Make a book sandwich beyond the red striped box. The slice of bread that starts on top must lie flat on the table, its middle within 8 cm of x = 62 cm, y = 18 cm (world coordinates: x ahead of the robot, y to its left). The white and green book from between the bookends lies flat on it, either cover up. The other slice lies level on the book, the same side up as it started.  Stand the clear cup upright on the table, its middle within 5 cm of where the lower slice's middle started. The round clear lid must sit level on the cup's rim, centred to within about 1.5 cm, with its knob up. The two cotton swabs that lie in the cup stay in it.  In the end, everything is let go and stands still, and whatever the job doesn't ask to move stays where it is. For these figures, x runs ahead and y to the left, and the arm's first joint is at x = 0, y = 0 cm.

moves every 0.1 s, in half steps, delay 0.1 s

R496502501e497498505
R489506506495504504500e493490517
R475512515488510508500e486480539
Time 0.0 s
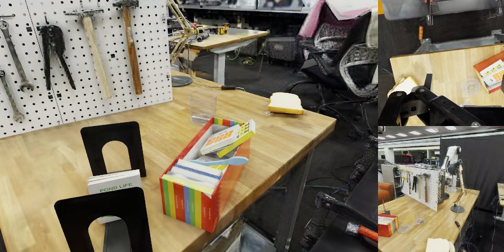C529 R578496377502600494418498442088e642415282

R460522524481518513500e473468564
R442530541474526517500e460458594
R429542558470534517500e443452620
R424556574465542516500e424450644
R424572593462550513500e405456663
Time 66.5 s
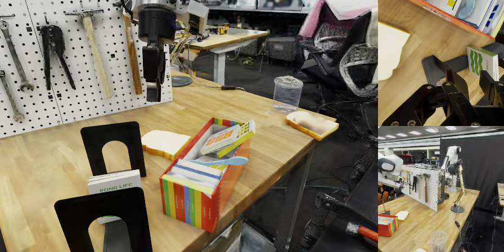C529 R478550365494593464500464407040e564427327

R448482365550470498500
R447490374549470501500
R450496396542474501500
R454498414537478502500
R463498445528484503500
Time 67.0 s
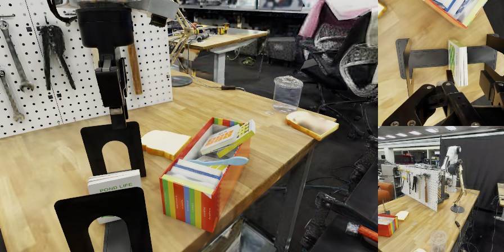C529 R468548338502599489517489402040e566423311

R466500467525488504500
R472502492518492504500
R476502504515494506500
R478500510510496505500
R479500511508498506500
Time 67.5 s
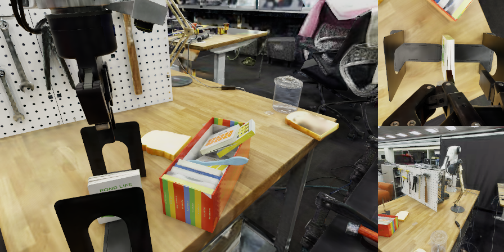C529 R466548330503600498523497403040e565423306

R478498510508496506500
R477498506508496506500
R480500503508496504500
R485500501505498503500
R490502501
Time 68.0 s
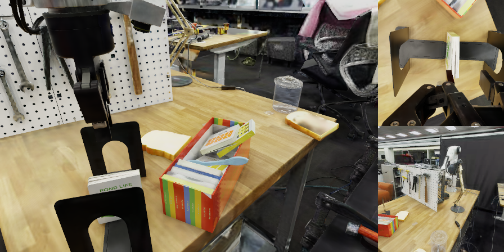C529 R464548331501600500524500403040e565424306

R494500502
hold
hold
hold
hold
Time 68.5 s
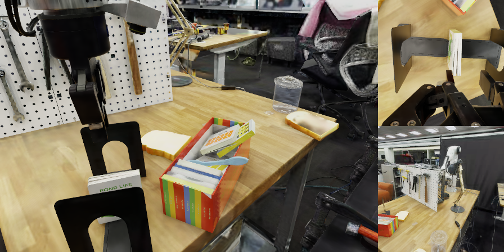C529 R463548332501600502524501403040e564425305

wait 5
R504524501500500500515
R504548501500500500515
R507580502500500500512
R505606503
R504614499
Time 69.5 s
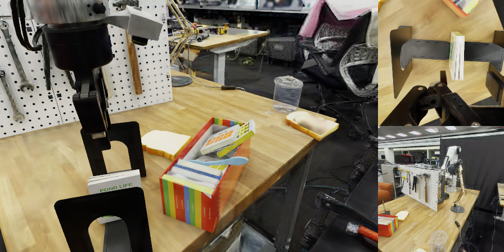C529 R464553333502600503524503403055e562427305

R502612499
R499590498493498504500
R497570499493498504500
R495548497493498504500
R493536498493498504500
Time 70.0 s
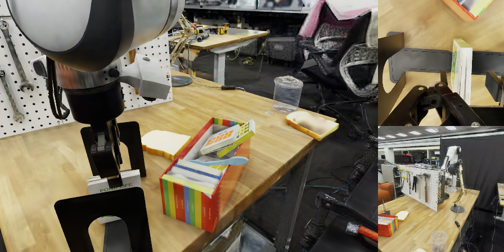C529 R465571333502600505523504403054e555434303

R491530497493498504500
R491530497493498504500
R489524498493498504500
R491518497493498504500
R489512498493496504500
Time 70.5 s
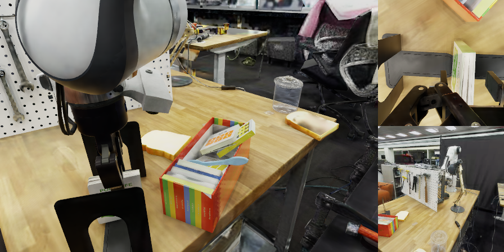C529 R466575333502600505523504403054e553436303

R491508497493496504500
R491506497493498504500
R491506497493498504500
R493506498492498503500
R496506499
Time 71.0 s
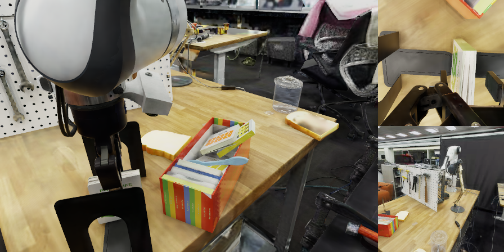C529 R465576332501600503524503403054e552437304

R498504501
hold
hold
hold
hold
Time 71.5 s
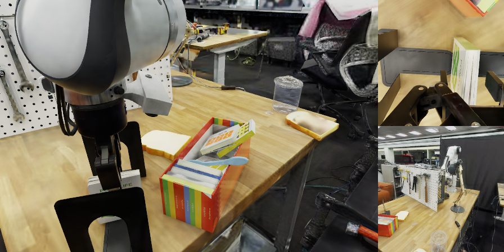C529 R464577333500600501524501403054e552437305

hold
hold
R502498499502500499460
R502498499502500499460
R502498499502500499460
R502498499502500499460
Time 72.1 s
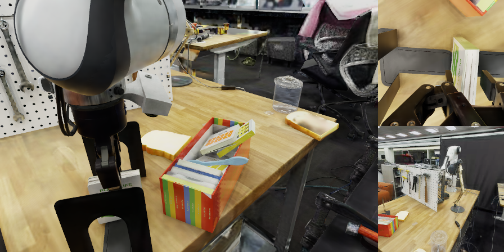C529 R464577332500600501525501403037e552437305

R502498499502500499467
R502498499502500499477
R501498502502500499481
R501498504502502499481
R501500504502502499481
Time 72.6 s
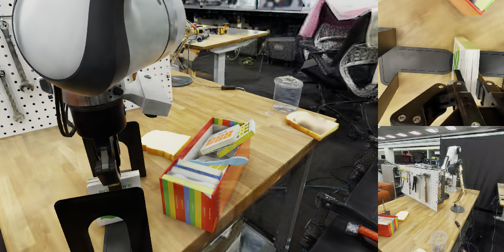C529 R464576332500600501525501403018e552437305

R503500503
hold
hold
hold
R500478500
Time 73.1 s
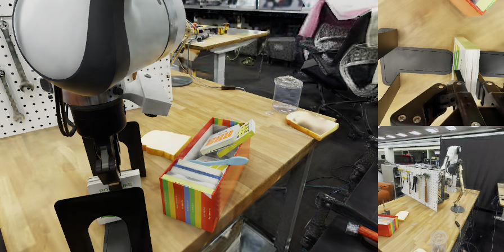C529 R464576332500600501524501403018e552437304

R500456500
R497410499
R496366495
R497330491
R499310490
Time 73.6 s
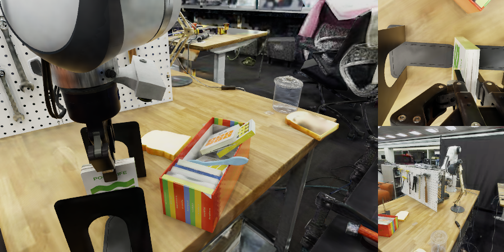C529 R462567333500600503524503403018e555434304

R509308508
R518316528
R534348569478510499490
R545378601461520503490
R554418630447528505490
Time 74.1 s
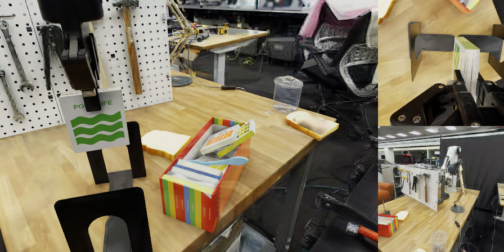C529 R462536338500600499520500402018e567422308

R555444646439528508490
R552468647436528509490
R543482642436528511490
R531510637437528513490
R522534636439526514490
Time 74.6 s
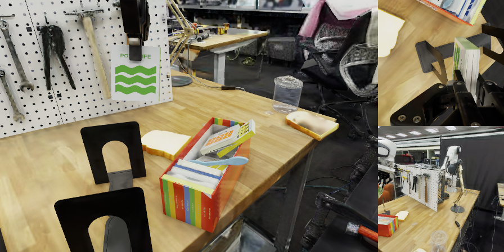C529 R475528367492593465497465407018e570422324

R513570626439526514490
R509596620439526514490
R499620604437526515490
R495634592437528515490
R489640582438528517490
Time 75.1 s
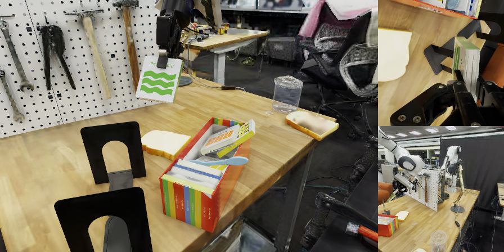C529 R483542390476574437480433429018e562438345

R488638578441528518490
R482626559455518517490
R479612545467512515490
R472582522481504513490
R465558508489500510490
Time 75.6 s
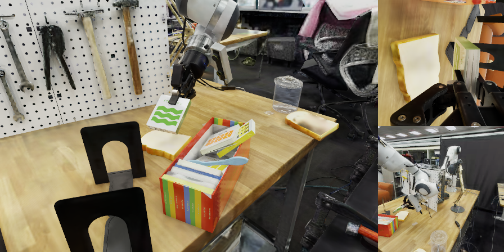C529 R486571401462553424473415454018e560465366

R466528501493498511490
R469510502495500510490
R477502506495502510490
R482500508494504508490
R484502510494504508490
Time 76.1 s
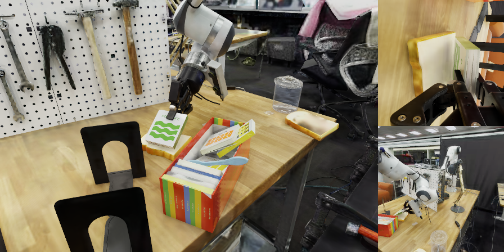C529 R484580400463552423475414455018e559476369

R484504510494504508490
R484502510494504508490
R487498511494504508490
R487496511494504508490
R486496509494504508490
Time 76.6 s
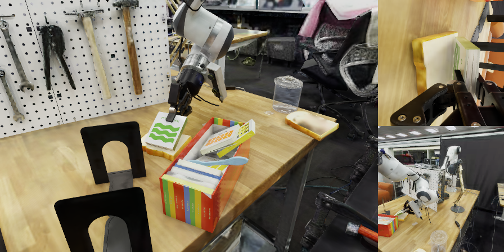C529 R483581400463551422475414455018e559478369

R488496508494504508490
R488496508494506508490
R490496508496504506490
R494496506496502506490
R497494503
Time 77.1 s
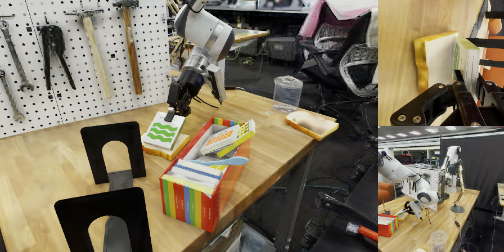C529 R482581401461549422476413457018e560479370

R498494501
R499494498
R499494496
R499494496
R501496496
